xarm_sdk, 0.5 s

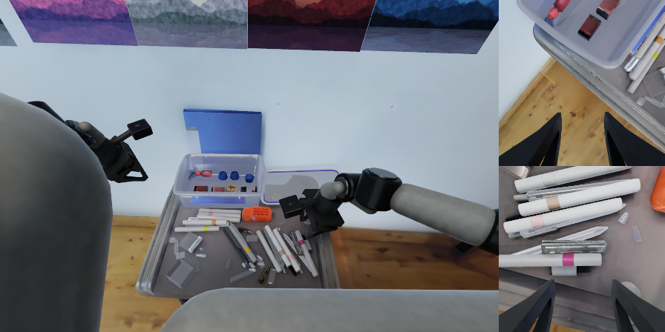R 400 -94 71, -5 25 -97, 97 23 1, 47. L 490 334 172, 27 -37 -89, -80 -60 0, 37. Base. Camera 63 60 629, 71 0 -71, 1 -100 1
right.set_servo_cartesian([399.7, -94.1, 71.0, 179.5, -14.7, 103.6])
right.set_gripper_position(446)
left.set_servo_cartesian([489.7, 333.6, 171.8, 179.8, -27.3, -53.0])
left.set_gripper_position(348)
base.move(0.0, 0.0, 0.0)

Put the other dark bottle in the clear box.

right.set_servo_cartesian([388.9, -106.6, 60.6, 180.1, -14.6, 104.4])
right.set_gripper_position(463)
left.set_servo_cartesian([489.8, 333.9, 171.7, 179.9, -27.3, -53.1])
left.set_gripper_position(355)
